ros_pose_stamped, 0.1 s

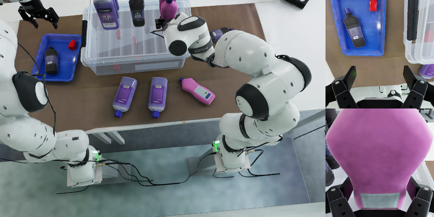R 603 -117 273, 89 2 -46, 1 -100 -1, 80. L 543 460 332, -5 4 -100, -12 -99 -3, 87. Camera -195 -29 1110, 35 -2 -94, -9 -100 -1
right_pose: {position: {x: 0.6026, y: -0.1174, z: 0.2727}, orientation: {x: -0.854, y: -0.004, z: -0.520, w: 0.007}}
right_gripper: {position: 0.0798}
left_pose: {position: {x: 0.5428, y: 0.4600, z: 0.3317}, orientation: {x: -0.998, y: 0.062, z: 0.029, w: 0.016}}
left_gripper: {position: 0.0873}

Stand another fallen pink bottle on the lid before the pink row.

right_pose: {position: {x: 0.6046, y: -0.1182, z: 0.2657}, orientation: {x: -0.853, y: 0.000, z: -0.522, w: 0.001}}
right_gripper: {position: 0.0391}
